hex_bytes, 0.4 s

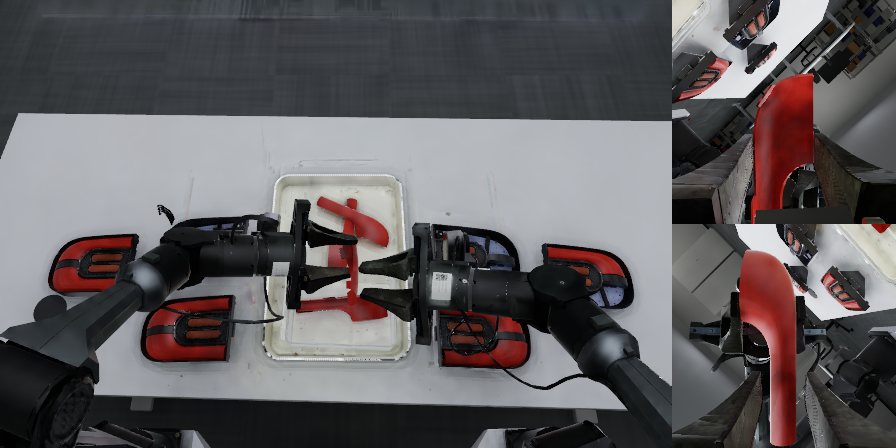R 37 606 208, -94 30 19, 7 70 -71, 31. L 3 641 257, 96 27 9, 12 -69 71, 44. Camera 856, -1 90 43, 100 2 0

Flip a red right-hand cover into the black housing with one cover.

80D8088998227CF818AE6800800800800800800B21
